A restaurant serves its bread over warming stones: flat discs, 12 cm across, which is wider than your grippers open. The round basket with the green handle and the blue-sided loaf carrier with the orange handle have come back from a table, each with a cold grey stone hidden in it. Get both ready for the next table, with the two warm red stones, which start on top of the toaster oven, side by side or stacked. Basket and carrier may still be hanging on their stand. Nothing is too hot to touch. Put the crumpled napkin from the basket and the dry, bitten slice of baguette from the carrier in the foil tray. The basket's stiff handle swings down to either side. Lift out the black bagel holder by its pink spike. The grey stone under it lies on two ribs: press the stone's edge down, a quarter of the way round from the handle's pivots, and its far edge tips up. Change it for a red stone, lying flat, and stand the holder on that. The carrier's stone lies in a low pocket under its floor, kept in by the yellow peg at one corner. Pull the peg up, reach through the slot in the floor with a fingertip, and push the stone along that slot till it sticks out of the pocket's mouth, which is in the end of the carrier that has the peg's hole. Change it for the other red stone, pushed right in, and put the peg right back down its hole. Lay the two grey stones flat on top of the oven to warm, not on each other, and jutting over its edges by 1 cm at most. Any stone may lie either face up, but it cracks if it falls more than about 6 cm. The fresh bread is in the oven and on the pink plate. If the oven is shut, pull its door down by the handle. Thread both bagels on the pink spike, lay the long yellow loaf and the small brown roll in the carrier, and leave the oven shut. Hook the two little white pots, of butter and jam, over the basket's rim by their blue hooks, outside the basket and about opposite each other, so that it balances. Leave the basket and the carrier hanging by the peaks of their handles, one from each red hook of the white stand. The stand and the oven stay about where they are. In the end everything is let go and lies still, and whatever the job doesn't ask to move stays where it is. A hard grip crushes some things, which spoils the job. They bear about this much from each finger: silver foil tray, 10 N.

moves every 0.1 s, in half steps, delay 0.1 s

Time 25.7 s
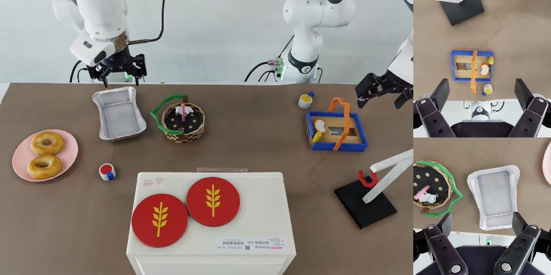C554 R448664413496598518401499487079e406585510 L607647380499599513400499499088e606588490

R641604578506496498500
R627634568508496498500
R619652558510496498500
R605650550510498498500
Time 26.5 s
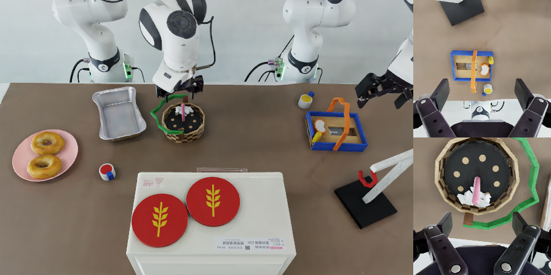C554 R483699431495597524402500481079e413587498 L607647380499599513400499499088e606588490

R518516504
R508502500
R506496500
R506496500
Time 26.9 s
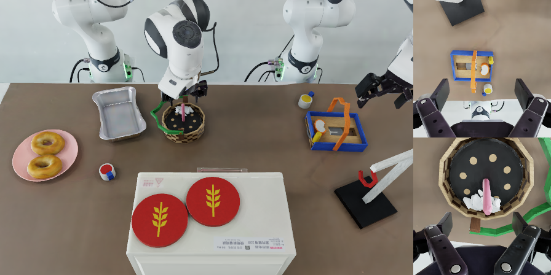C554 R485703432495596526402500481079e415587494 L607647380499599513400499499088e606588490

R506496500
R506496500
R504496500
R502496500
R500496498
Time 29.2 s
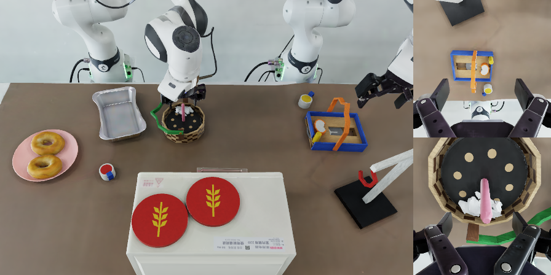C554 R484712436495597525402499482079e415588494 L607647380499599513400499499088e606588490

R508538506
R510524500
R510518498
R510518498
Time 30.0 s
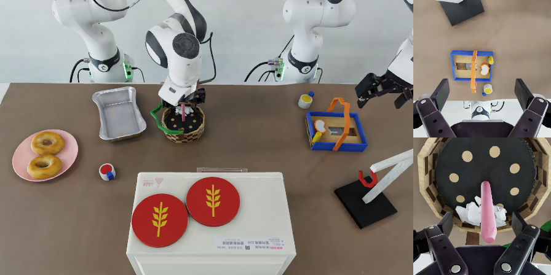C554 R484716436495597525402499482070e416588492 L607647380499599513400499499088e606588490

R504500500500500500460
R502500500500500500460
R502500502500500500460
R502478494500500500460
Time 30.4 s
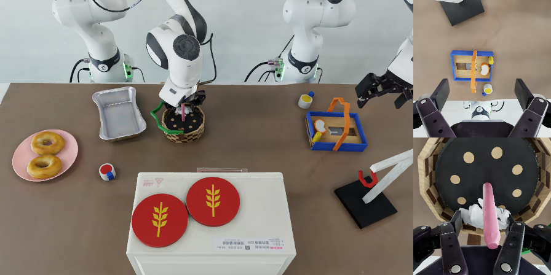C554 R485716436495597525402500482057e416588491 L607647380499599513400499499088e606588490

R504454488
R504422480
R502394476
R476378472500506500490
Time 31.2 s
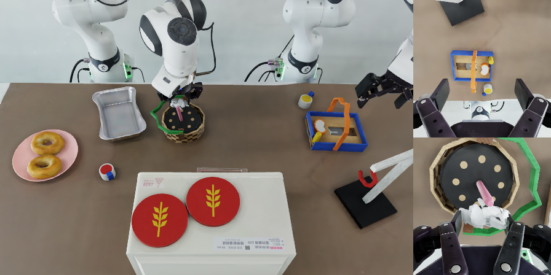C554 R480699429495597524401497489056e413587498 L607647380499599513400499499088e606588490

R318454499500544494490
R316490509500546492490
R320518513502546492490
R350542515500542490490
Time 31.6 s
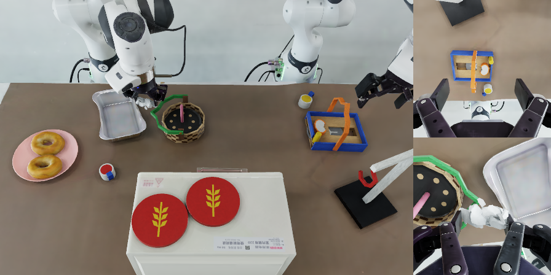C554 R449695424499597525401495515056e407585508 L607647380499599513400499499088e606588490

R380560514498538490490
R420552515498528490490
R448538515498520490490
R478514514498512490490
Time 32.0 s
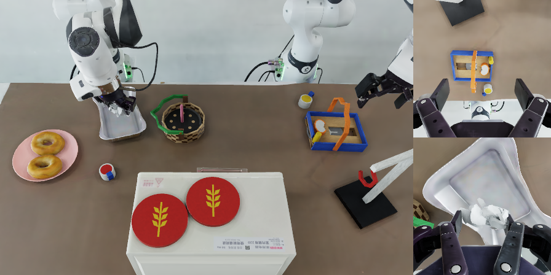C554 R433705424503597525405495530056e405585510 L607647380499599513400499499088e606588490

R496498510498506490490
R504490508498504490490
R508488506498502490490
R508488506498502490490
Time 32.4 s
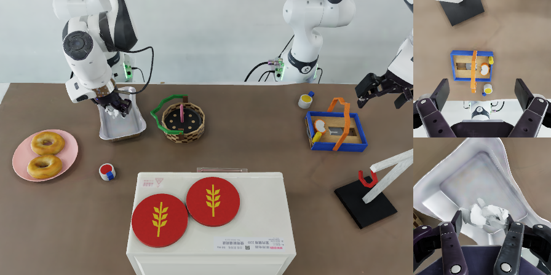C554 R430707424504597525406495533056e405585510 L607647380499599513400499499088e606588490

R506488506498502490490
R502488506498502492490
R498488506498500494460
R496490506498500498460
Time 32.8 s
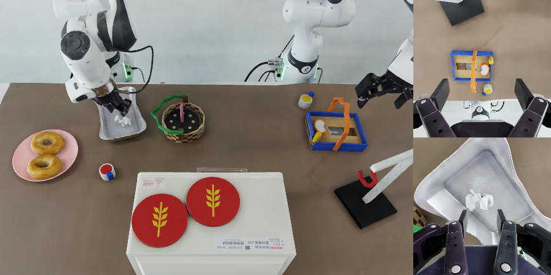C554 R432706424508597525406499534030e405585511 L607647380499599513400499499088e606588490

R498494508498500500469
R500496508500500500484
R500500500
R500500500
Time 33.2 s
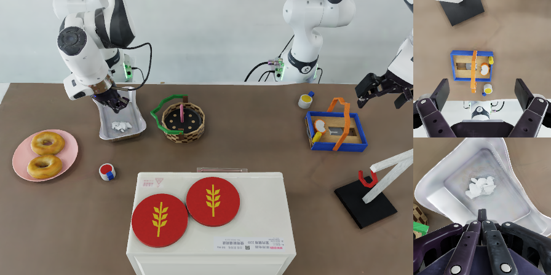C554 R431705425508597524406499535000e405585513 L607647380499599513400499499088e606588490

hold
hold
R478484498498502502500 L500474508500508500490
R456466499 L498446516498516502490
R410432498492504504500 L495392534498532504490
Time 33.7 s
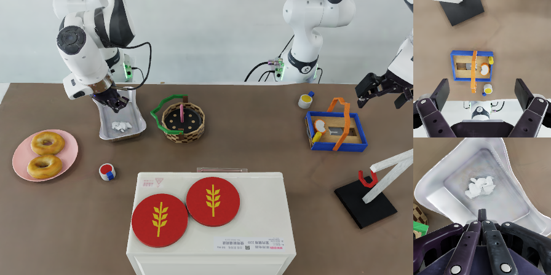C554 R430704425509597523406500535000e405585516 L607646380499599513400499500079e606588491

R372404502490506506500 L495346552496544504500
R344384503488508510500 L493318570494552506500
R332374507486508512500 L491312582494556506500
R332370505486508514500 L488350612494558504500
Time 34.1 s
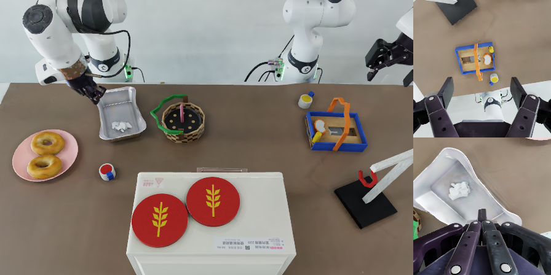C554 R414692424510598518408502539000e404586524 L606627386499599512402496520078e606587493

R334370501488508514500 L484390636494558504500
R334372499490508514500 L481462650494560504500
R332374495490508514500 L483518660496562502500
R328376493492508514500 L490592634496560502500
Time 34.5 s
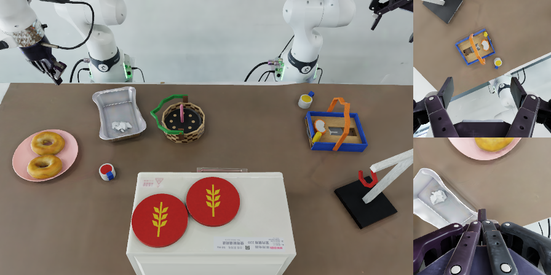C554 R390673426508599508410504543000e405589536 L604610403498600508412495548078e606585505

R328376493492508516500 L494646600494560500500
R338384493496508514500 L501690564494558500500
R350392493496508514500 L505712546494558498500
R380416494500508512500 L507718536494560498500
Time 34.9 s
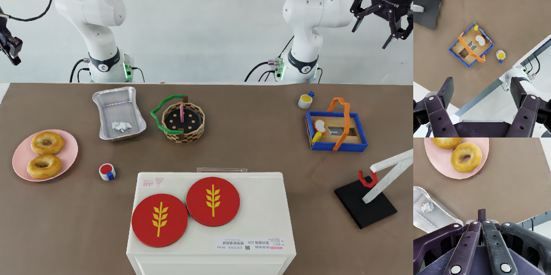C554 R365653426505600498411505546000e405589539 L602631414499600507432494574078e607585525

R404440490504506512500 L507714532492560500500
R434468489508504510500 L505708532492560500500
R454488485512504510500 L505700532490560500500
R464498485514502508500 L505696530490560502500
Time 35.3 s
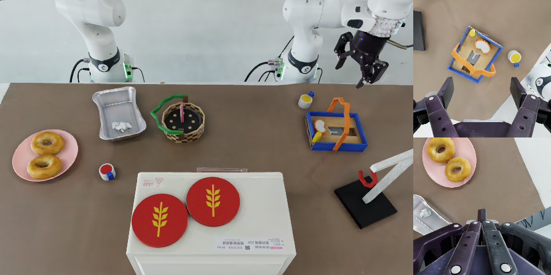C554 R357646426504600494412506547000e405589538 L602664415500600505457495590078e610586531

R466500487514502508500 L503692530490560502500
R468500487512502508500 L504676528492556502500
R468498487512502510500 L502660522492552500500
R474498488510502508500 L502622514494542500500
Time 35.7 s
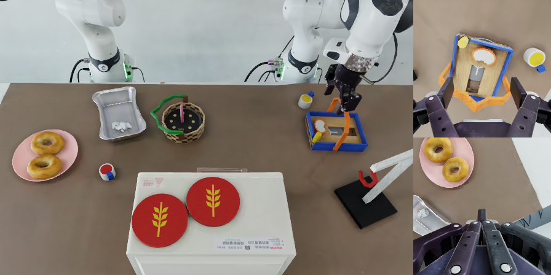C554 R355646426502600497412503547000e404588536 L602693418500600501483498599078e612586530

R482500488508502504500 L500592506496532500500
R492502490 L502552500498520498500
R498502496 L502524498498512498500
L504508496498508498500
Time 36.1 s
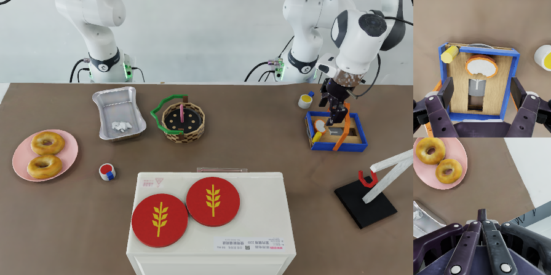C554 R352646424500600501412500547000e403587532 L602704420499600501494499600078e612586527

R506498504 L504502496498508498500
R506498504 L504500498498506498500
R506498504 L504500498498506498500
R506498504
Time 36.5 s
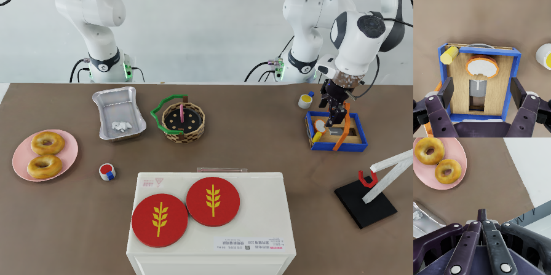C554 R352646424500600501412499548000e403587531 L602704419500600500496500600078e612585526

R506498506
R504498506
R504500506
R504500506
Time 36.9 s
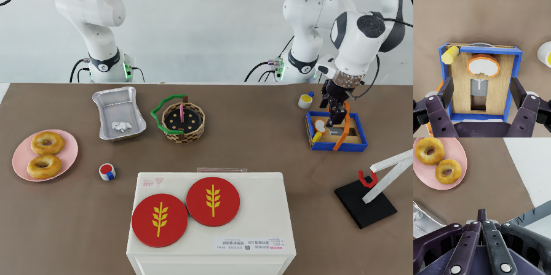C554 R353646424500600501412500548000e403587532 L602704419500600500497500600078e613585526

R504502504
R504506504
R502508502
R500508502
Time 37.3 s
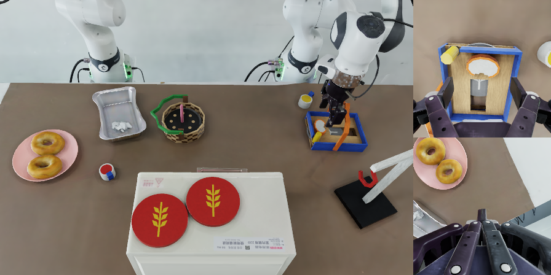C554 R353645425500600500412500548000e403587532 L602704419500600500497500600078e613585526

R500504500
hold
hold
hold
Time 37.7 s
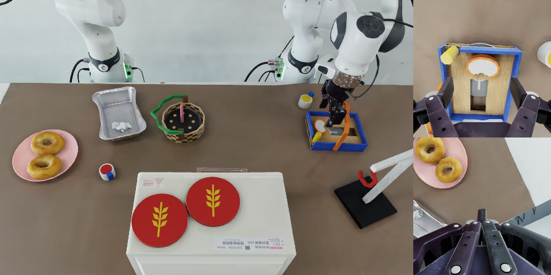C554 R353646425500600501412500548000e403587533 L602704419500600500497500600078e613585526

L500520500
L500540500
L500562502
L500578500
L500578496
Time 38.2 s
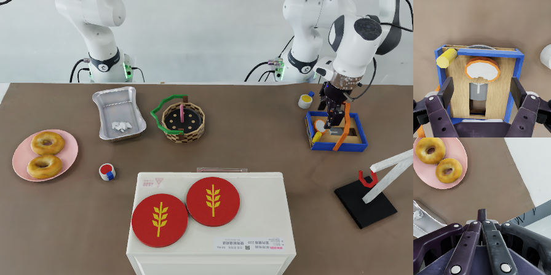C554 R353646425500600500412500548000e403587533 L602709420500600498497502600078e612585525

L500574494
L500552492
L500532492
L500516492
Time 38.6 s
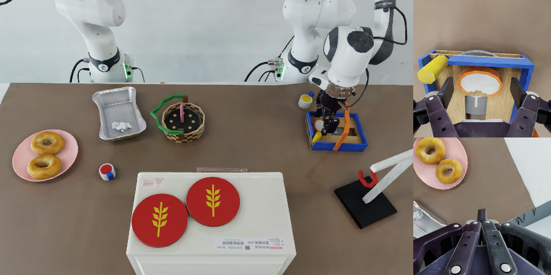C554 R353646425500600500412500548000e403587533 L602718420501600499497501600078e611585518

L500508492
L500504492
L500502492
L498502492502498502460
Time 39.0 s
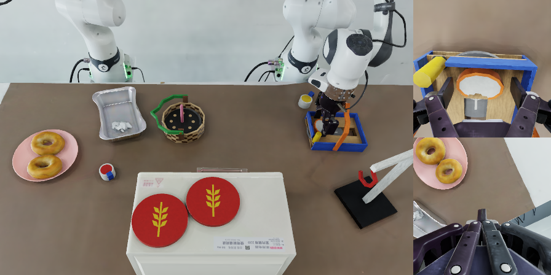C554 R353646425500600500412500548000e403587533 L602719420501600499497501600078e611585516

L498502494502498502460
L498502496502498502460
L498500500502500502460
L498502504502500500460
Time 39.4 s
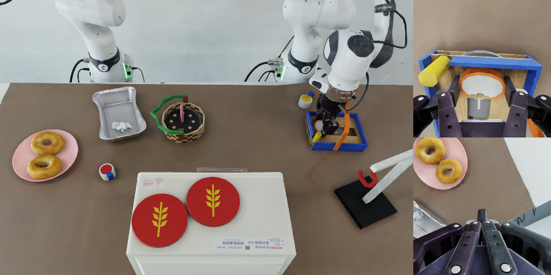C554 R353646425500600500412500548000e403587533 L603719419500600499497501600060e610585515

L498502504500500500460
L498476504500500500460
L498450504
L496416504
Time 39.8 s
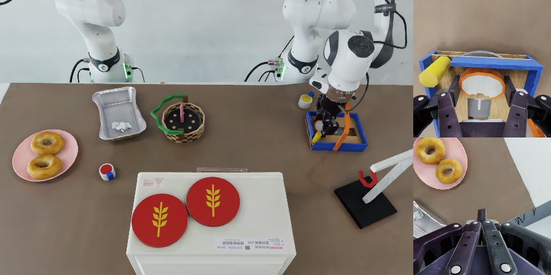C554 R353646425500600500412500548000e403587533 L603719419500600500497500600060e610585516

L494386506
L468374511496504502490
L444376519496508502490
L400394528496516500490
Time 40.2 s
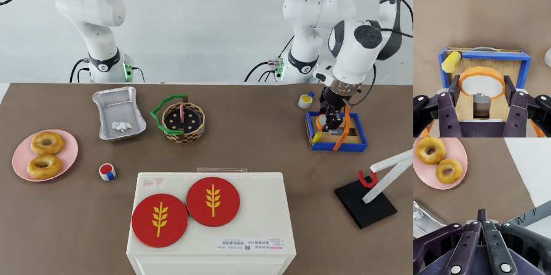C554 R353646425500600500412500548000e403587533 L599705417500600502499498600060e612585522

L365412532496520500490
L339426533496524498490
L329432533496524498490
L327438533496526496490
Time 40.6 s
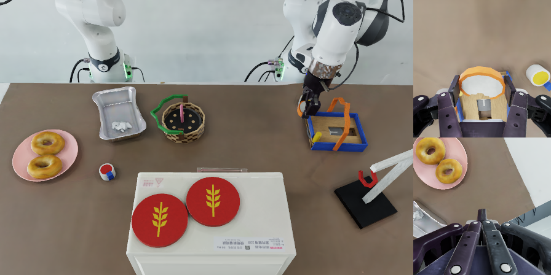C554 R353646425500600500412500548000e403587533 L579695420499600501512499599060e612586527

L329442529496526496490
L330452525498524496490
L328464519500524496490
L324480515500524496490
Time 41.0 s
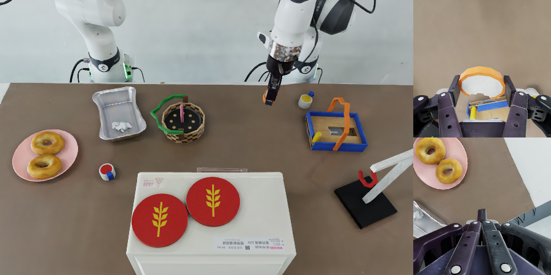C554 R353646425500600500412500548000e403587533 L548686426498600499531502595060e609585524

L320490511500524496490
L318498511500524494490
L316498509500524496490
L314498507500524496490
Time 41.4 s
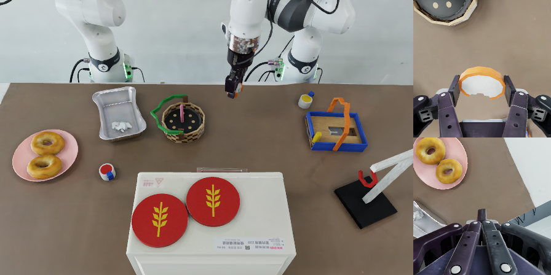C554 R353646425500600500412500548000e403587533 L519685430498600499546502589060e600585513

L316496505500524496490
L316500503498526494490
L318504499496526492490
L318516497494526492490
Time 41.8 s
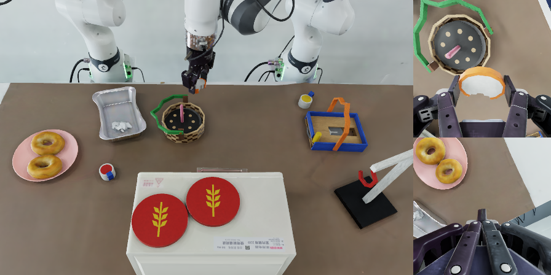C554 R353646425500600500412500548000e403587533 L490686434497600501560501580060e586589500

L316526495494526494490
L318540495494526494490
L318550493494524496490
L320556491494524496490
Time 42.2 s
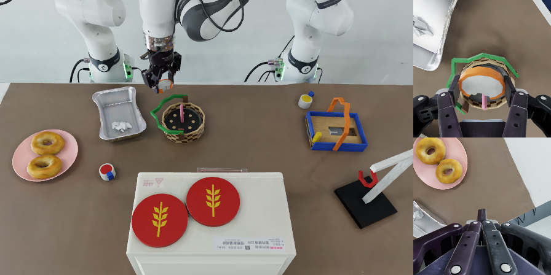C554 R353646425500600500412500548000e403587533 L466692437499600501572500570060e572597490

L320560491494524496490
L332554489494522498490
L344548485494522498490
L378530478494516500490
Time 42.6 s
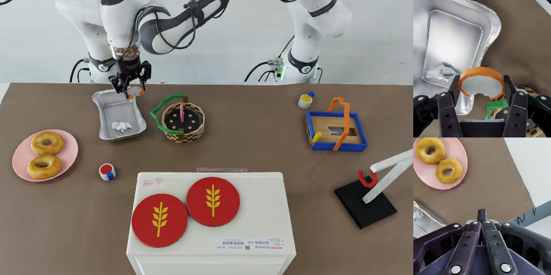C554 R353646425500600500412500548000e403587533 L438705442500600501582499557060e551617481

L408514472494512500490
L447494467494506502490
L473480464494502502490
L491470464492498502490
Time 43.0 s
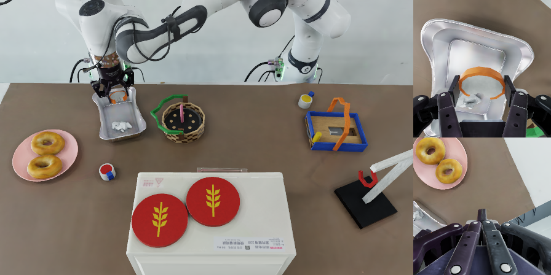C554 R353646425500600500412500548000e403587533 L427711442500600502585498552060e540632480

L501466466492498500490
L502466472492498500490
L504470474492498500490
L502478480494498500490
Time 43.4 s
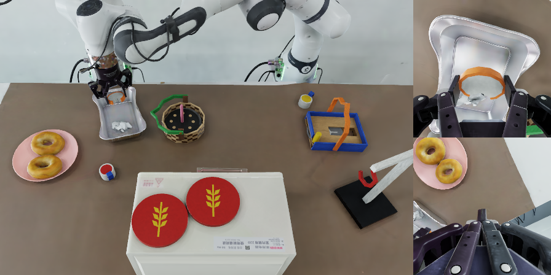C554 R353646425500600500412500548000e403587533 L426708439500600500585500552060e539634480

L502488490
L502494496
hold
hold
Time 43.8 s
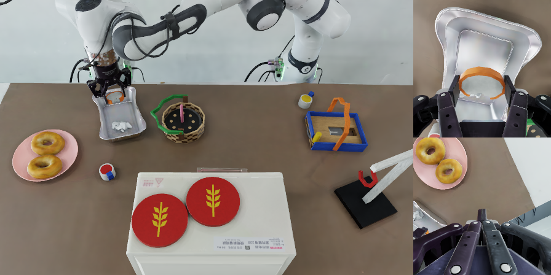C554 R353646425500600500412500548000e403587533 L426707438500600498585501552060e539634480

hold
hold
hold
hold
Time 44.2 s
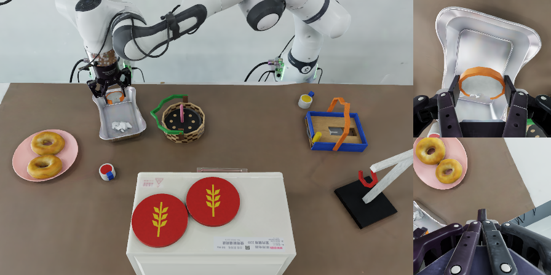C554 R353646425500600500412500548000e403587533 L427706438500600499585500553060e539634480

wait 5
L500522500
L500542500
L500568498
L498584498
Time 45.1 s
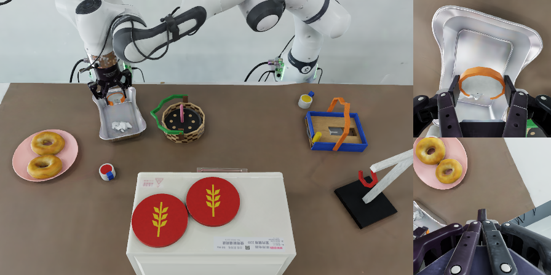C554 R353646425500600500412500548000e403587533 L427711438501600499585499553060e539635479

L498580496
L500568496
L500540496
L500518496
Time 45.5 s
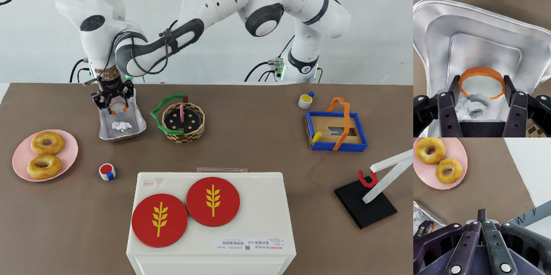C554 R353646425500600500412500548000e403587533 L427721438501600500585499553060e538638478

L500502496
L500496496
L500496496496500502514
L500496496496500502512
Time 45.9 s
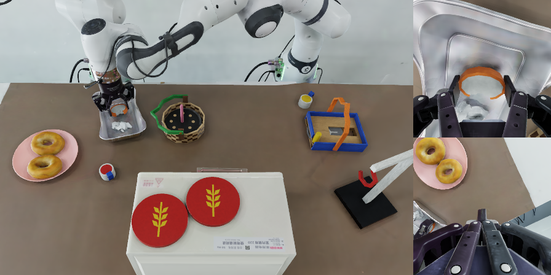C554 R353646425500600500412500548000e403587533 L426723438501600500585499553060e538639478

L502496496498500500512
L506498498498500500508
L506472498
L506446498
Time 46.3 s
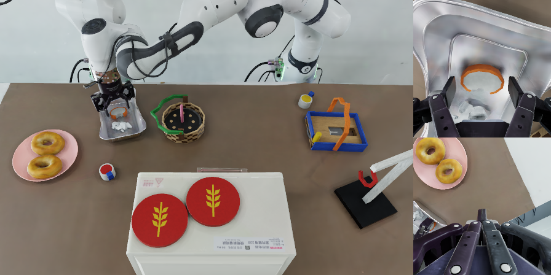C554 R353646425500600500412500548000e403587533 L426723438500600499585500553073e538638478

L506410500
L510386502
L530380499498500494473
L544384497496500492473
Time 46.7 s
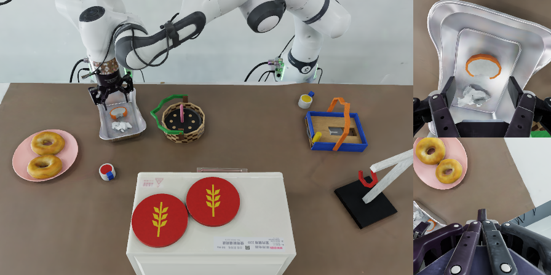C554 R353646425500600500412500548000e403587533 L426712437499600497585502553072e540634479

L582414487490498488473
L620446476484498484488
L663468469478496478500
L689474463474494478500
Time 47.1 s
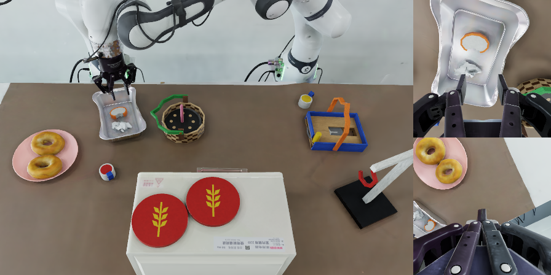C554 R353646425500600500412500548000e403587533 L438698433506599490584501554045e548620481

L703472465470494475500
L709470468468494477500
L692470473470496479500
L672472479474496482500
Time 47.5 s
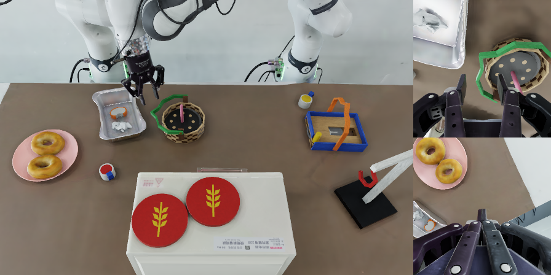C554 R353646425500600500412500548000e403587533 L463695426517596477582499557045e560606485

L630478488480498488500
L594484492484498492500
L550490497490500496500
L520494498
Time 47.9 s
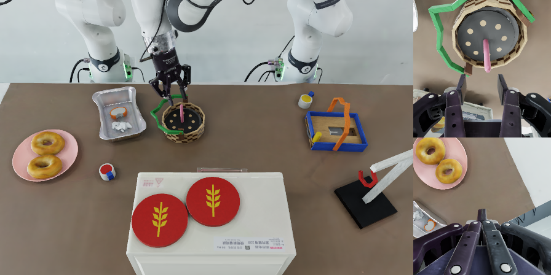C554 R353646425500600500412500548000e403587533 L483692423525591468581499559045e571596492

L502494498
L494494498
L492492496
L490492496
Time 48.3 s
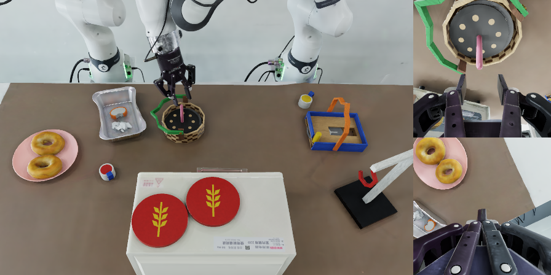C554 R353646425500600500412500548000e403587533 L486692423526591466581499559045e573595493

L492492496
L494492498
L494492498
L496494498
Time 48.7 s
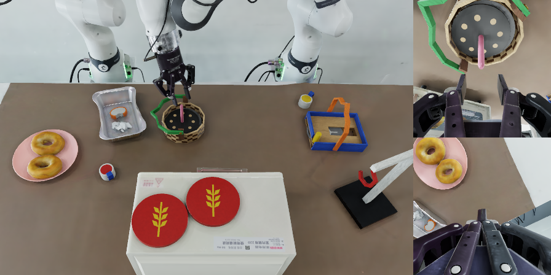C554 R353646425500600500412500548000e403587533 L485692423525591466581500558045e573595493

L496496498
L496498500
hold
hold
